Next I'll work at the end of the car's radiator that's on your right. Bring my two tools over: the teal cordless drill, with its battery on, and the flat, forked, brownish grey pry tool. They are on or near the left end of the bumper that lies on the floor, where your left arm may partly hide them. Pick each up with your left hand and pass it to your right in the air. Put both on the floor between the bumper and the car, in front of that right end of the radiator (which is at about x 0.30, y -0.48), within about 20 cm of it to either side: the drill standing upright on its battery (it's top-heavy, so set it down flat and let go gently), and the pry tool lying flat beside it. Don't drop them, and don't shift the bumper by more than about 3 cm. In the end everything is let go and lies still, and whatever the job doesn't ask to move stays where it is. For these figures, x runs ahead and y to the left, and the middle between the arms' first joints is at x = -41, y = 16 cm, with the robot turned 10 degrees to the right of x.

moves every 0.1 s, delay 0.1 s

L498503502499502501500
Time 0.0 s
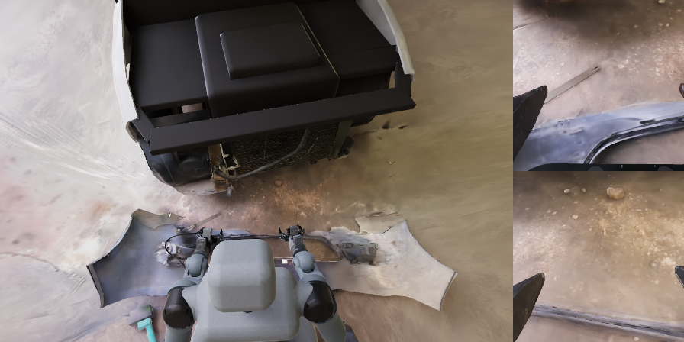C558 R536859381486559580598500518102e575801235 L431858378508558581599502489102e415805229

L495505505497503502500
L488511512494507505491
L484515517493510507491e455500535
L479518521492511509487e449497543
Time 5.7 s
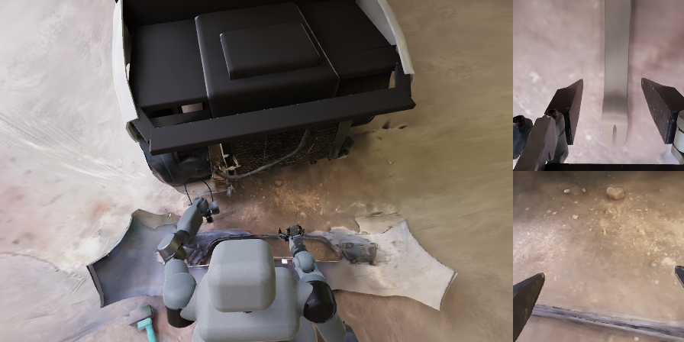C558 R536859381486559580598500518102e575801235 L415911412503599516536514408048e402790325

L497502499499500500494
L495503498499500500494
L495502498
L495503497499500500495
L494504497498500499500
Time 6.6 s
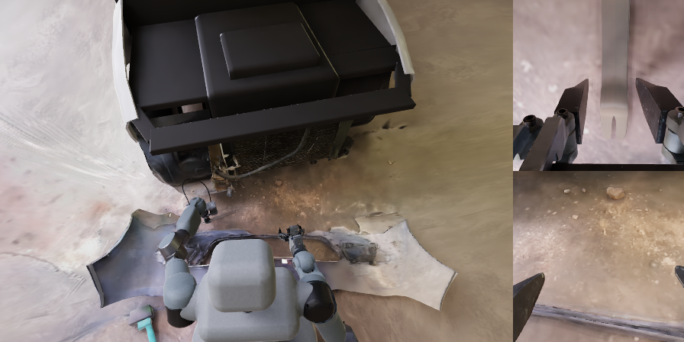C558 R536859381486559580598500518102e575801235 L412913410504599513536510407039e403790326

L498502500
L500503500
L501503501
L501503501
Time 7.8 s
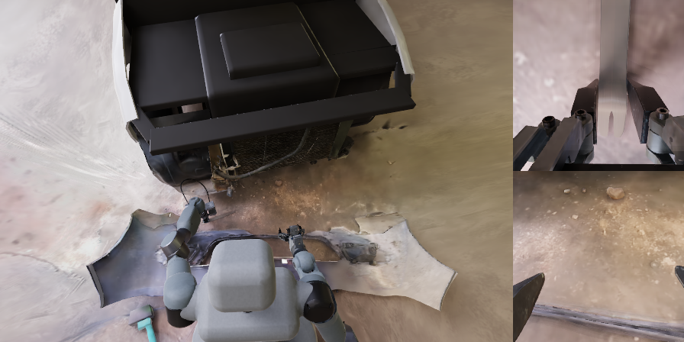C558 R536859381486559580598500518102e575801235 L410914410504599511536509407023e405790327

L501500500500500500477
L501500500500500500477
R498498498499498500500 L502495499
R497496497499496499500 L502489499
R494489493498493498493 L503477497
R490486489497490497493 L506468496
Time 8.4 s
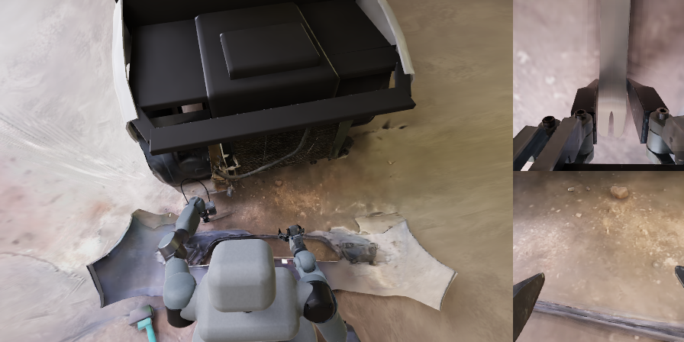C558 R535858379483560578598499522101e578800236 L411911409503599511537509408023e401789326

R493488494499493498495e525489507 L508476499
R492488493499492498492e529486510 L513477497501503498490
R489487489497488497493 L512472490500504498490
R488484490497488498494 L509470491500504499490
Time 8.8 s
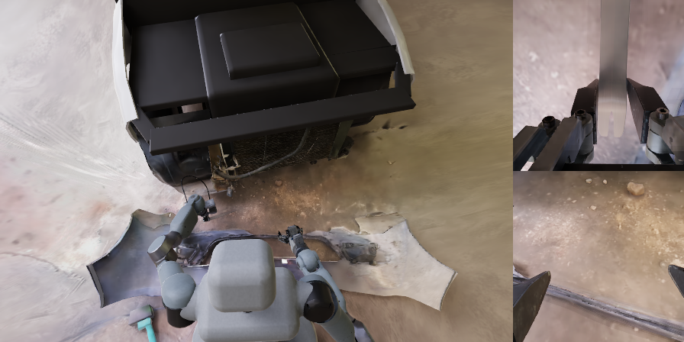C558 R532854375476564573594496535092e588795239 L413901407505599511536509407023e392787321

R489483492497489498491 L516472488500505498490
R489482491497489497492e533480519 L519473484500507497490
R490482491498489497495e535477522 L518475483500507498490
R489484490498488497491 L519476482499508498490
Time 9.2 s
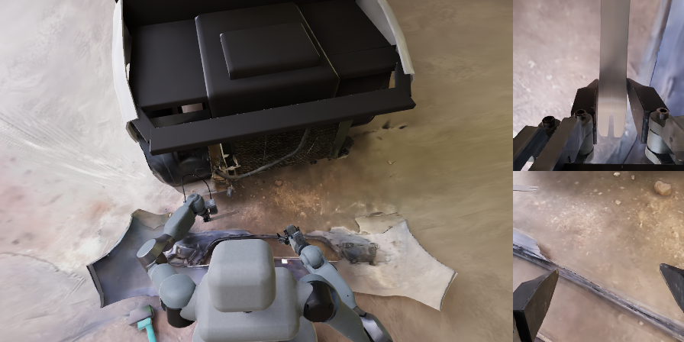C558 R528848371467569565587495549082e599788245 L418889401508599510529507405023e383784316

R487485488497488497492 L522476480499509497490
R488483490497488497495e528475526 L519477480500508497490e488498487
R487483489497488497492e534467534 L521477480500508497490e490499487
R490484490498488496493 L523478479499508497490
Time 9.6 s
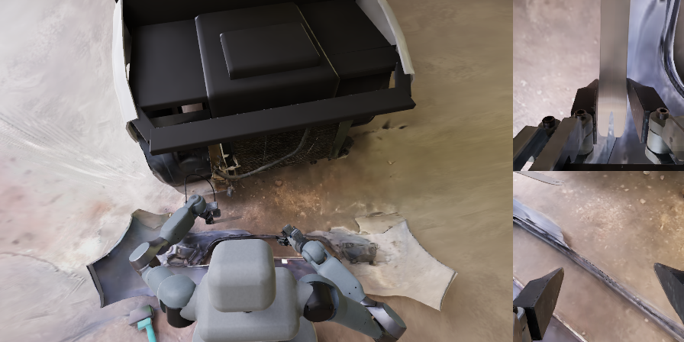C558 R523842366459573555577495564074e611779254 L426880393513599507518505402023e378781312

R489485489498488497494 L521478481499508497490
R488486489497488497491e523464537 L522480481500509497490
R487488489497488497492e520463541 L524482480500509497490
R489488492498488497495 L525484479499508497490
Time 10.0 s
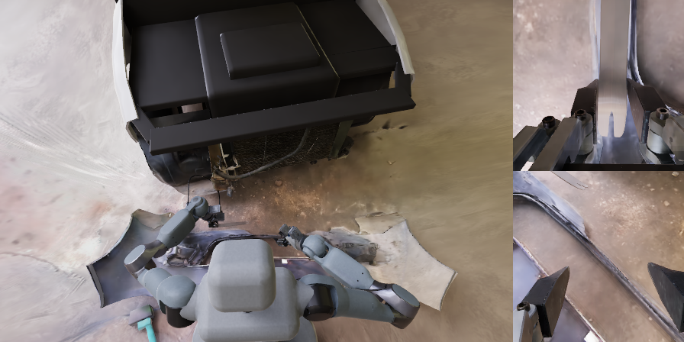C558 R519837361454577544565495576064e621765269 L435872385517598504507503400023e374780309

R485495492497488497500 L526487479499508497490
R483500493497488497500e505479542 L527488479499508497490
R485503493497489496500 L527489478499509497490
R484507496497489496500 L528490479499509497490
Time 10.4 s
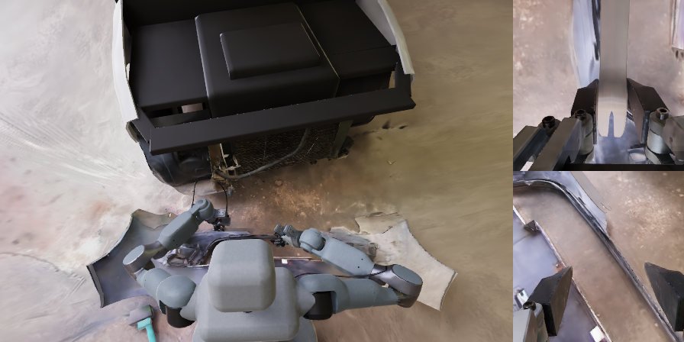C558 R512835357451581532551496586061e624755284 L446867376522598501495502400023e374779309

R481510496497488497500 L528490479499508497490
R483511498497490497500 L526490482500507498490
R491508500498494497500e494493528 L516493489500505499490e499493506
R493507500499495498500 L513495491500504498490e498492507
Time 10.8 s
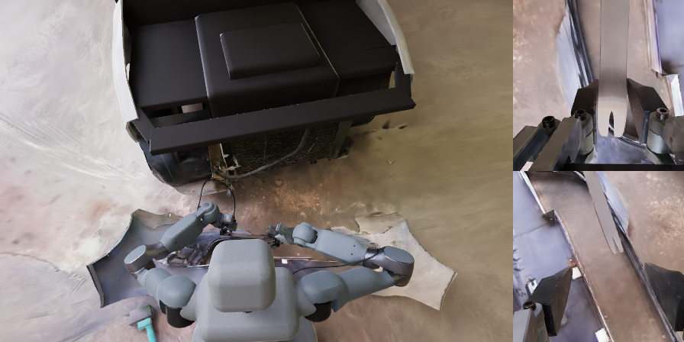C558 R505839355450584521537498593061e621752300 L457863368525597497485501401023e374780309

R492507499499495498500 L510494493500504499490
R491506498498495498500e493496521 L511495491500504499490
R493505500499496499500 L511495494500503499490
R495505500499497499500 L508497495
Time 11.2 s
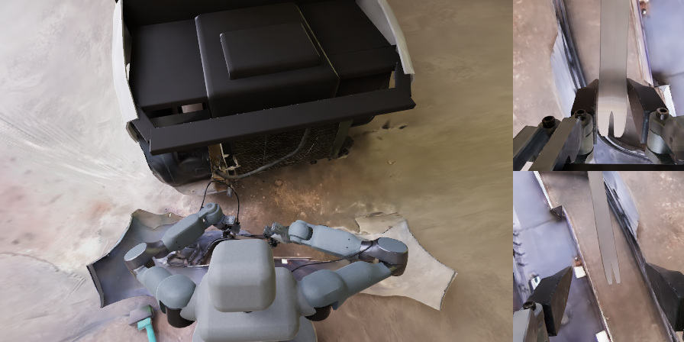C558 R501841354451585516531499595061e619751307 L461861365527596495480501402023e374778311

R496504499499497499500 L506497496500502500490
R498502500 L503498498e498493505
R499502501e497490511 L504498499e498492506
R497503500499498499500e496488515 L503497499501501500490
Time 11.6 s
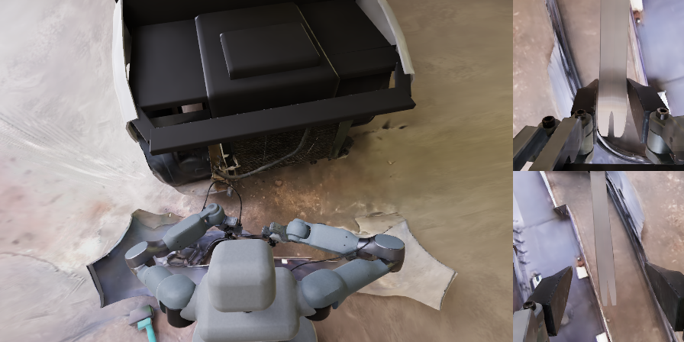C558 R500842354451586514528500596061e617751311 L464861363527596494478500403023e375777313

R497503501500497499500 L505497497500502499490
R497503500500498499500 L504497497
R499502500 L502498499
Re498494505
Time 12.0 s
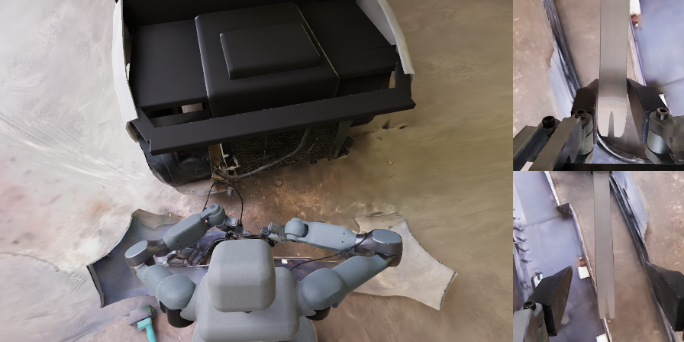C558 R498843354451586512525500597061e616748315 L465860362528596494476500403023e375776313

Re499494504
hold
hold
hold
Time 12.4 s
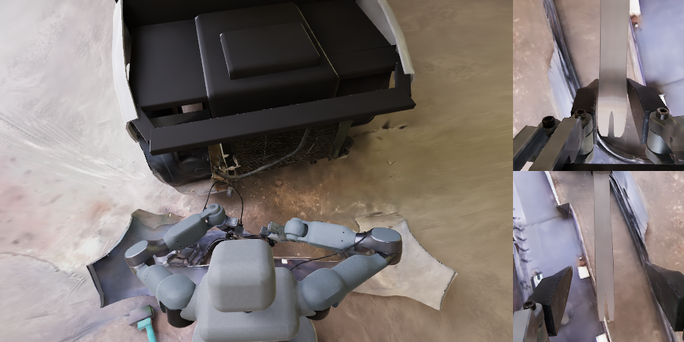C558 R498843354451587512525500597061e615747316 L466860362528596494476501403023e375776313

hold
hold
hold
hold
R496506500
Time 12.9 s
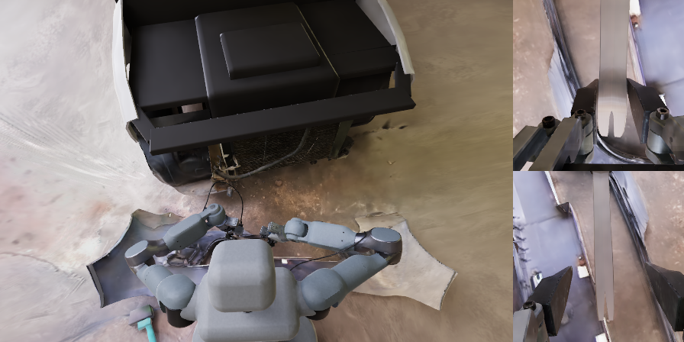C558 R499843354452587512525500597061e615747316 L466860362528596494476501403023e375776313

R493513500500501499500
R491518499499501498491
R492518499499501499492e488500519
R493516500499501499494e489495519
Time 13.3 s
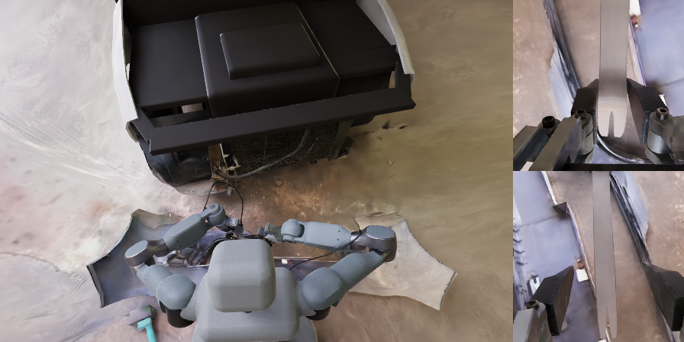C558 R495848354453587513526500597056e612750320 L466860362528596494476501403023e375776313

R497513501
R496510501
R497509501500500500495
R497508500500500500495e492490514
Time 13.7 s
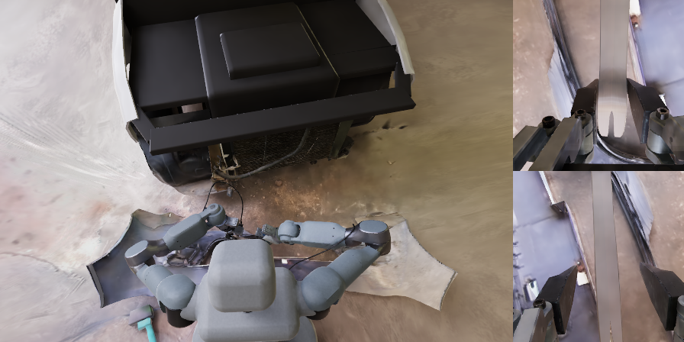C558 R493853355454588512526500597052e609749325 L466860362528596494476501403023e375776313

R498507500e491487516
R499506502
R498507501
R498504501500500500460
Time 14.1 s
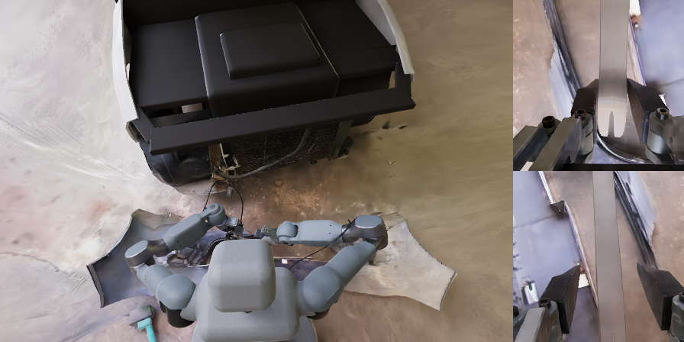C558 R492855355454588513526500597048e606747330 L466860362528596494476501403023e375776313

R500502499499500500460e497495505
R500501499500500500464e498494504
R500500500500500500480
R500500500500500500480
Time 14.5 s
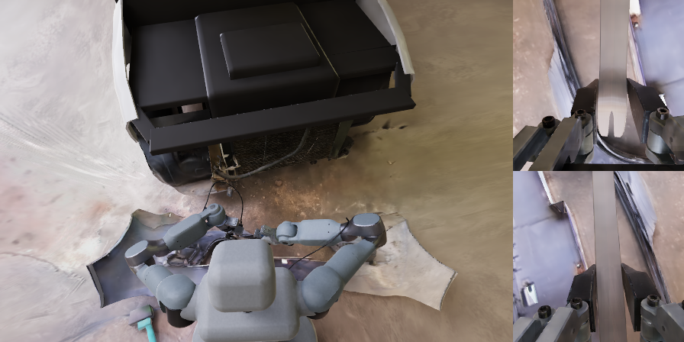C558 R491856355454588512526500596021e605746331 L466860362528596494476501403023e375776314

R500500500500500500480
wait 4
L500500500500501500532
L500500500500501500532
L499501500500500500527
L499501500500500500509
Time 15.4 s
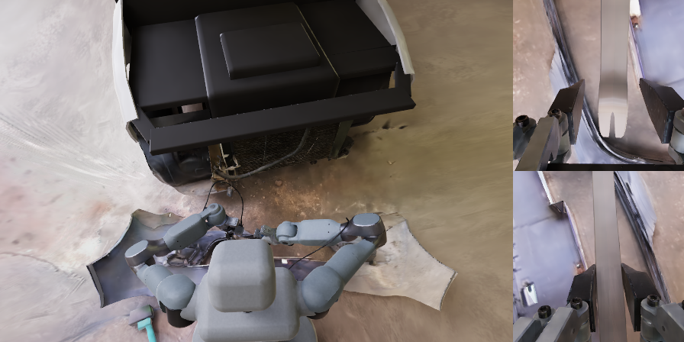C558 R491856355454588512526500596021e605746331 L466859362528596494475501403049e375776314

hold
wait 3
R504501499 L496496500
R508502498 L493491500
R518505497 L486482497
